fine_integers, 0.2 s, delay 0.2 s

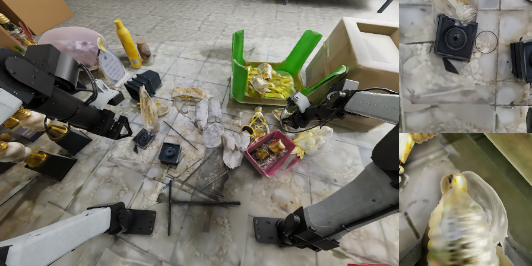R 440 -376 45, 48 32 -82, 70 -70 14, 61. L 255 291 198, 24 -7 -97, -26 -97 1, 97. Camera 53 4 541, 50 5 -87, 5 -100 -2
44042,-37573,4485,-26602,-11624,-8970,6095,25540,29090,19838,30525,-4042,3796,9739

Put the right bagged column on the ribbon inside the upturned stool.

43394,-38310,10084,-26584,-11961,-9555,5599,25551,29078,19829,30515,-4047,3789,9820
